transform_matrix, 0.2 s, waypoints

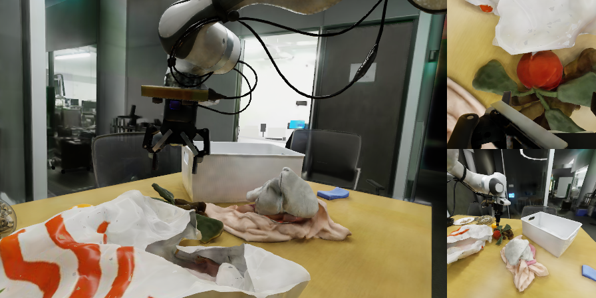R 612 90 142, -13 17 -98, 79 61 0, 83. Camera 98 476 292, 68 -72 -14, -72 -69 7
matrix: -0.600 0.790 -0.131 0.612 0.771 0.614 0.168 0.090 0.213 0.000 -0.977 0.142; gripper: 0.083

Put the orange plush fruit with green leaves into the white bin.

matrix: -0.593 0.795 -0.128 0.606 0.777 0.607 0.170 0.096 0.212 0.002 -0.977 0.101
